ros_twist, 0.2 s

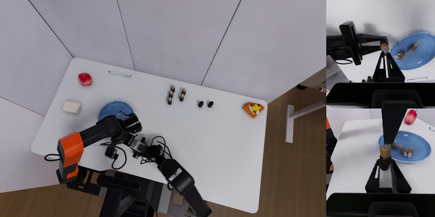R 222 84 62, 24 95 -20, 97 -24 1, 22. L 225 90 117, 1 0 -100, 24 97 0, 5. Camera 131 -117 1021, 30 7 -95, 23 -97 0

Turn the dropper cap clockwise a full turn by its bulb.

right_twist: {linear: {x: 0.000, y: 0.000, z: 0.000}, angular: {x: 0.00, y: 0.00, z: 0.00}}
right_gripper: {position: 0.000}
left_twist: {linear: {x: 0.001, y: -0.002, z: 0.004}, angular: {x: -0.04, y: 0.01, z: -1.13}}
left_gripper: {position: 0.022}
